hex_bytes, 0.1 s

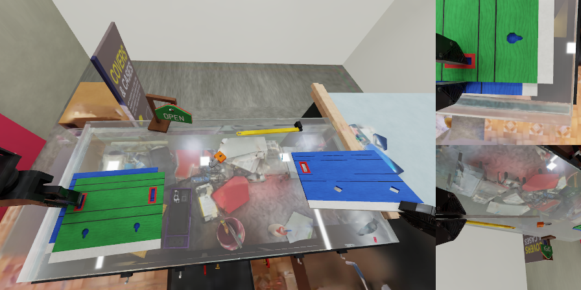R 453 347 51, -62 40 67, -22 -91 34, 5. L -362 464 79, 0 100 1, -99 0 -11, 24. Camera 656, 6 86 50, 100 -7 0

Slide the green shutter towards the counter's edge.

800800800800800800FFF8277C77A87F681C7ADDD9
